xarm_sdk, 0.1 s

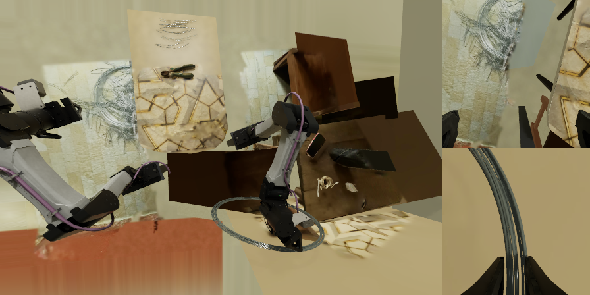R -433 -209 332, -95 -29 -9, -10 3 99, 16. L 275 351 297, 43 -2 -90, -1 -100 2, 90. Camera -9 -9 875, -1 -14 -99, -36 -92 13
right.set_servo_cartesian([-433.0, -208.8, 331.8, 94.9, -3.0, -73.1])
right.set_gripper_position(150)
left.set_servo_cartesian([274.7, 350.7, 296.8, 178.7, -25.4, -0.3])
left.set_gripper_position(850)

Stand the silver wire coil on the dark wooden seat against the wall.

right.set_servo_cartesian([-437.5, -221.1, 334.1, 90.8, -1.8, -69.5])
right.set_gripper_position(0)
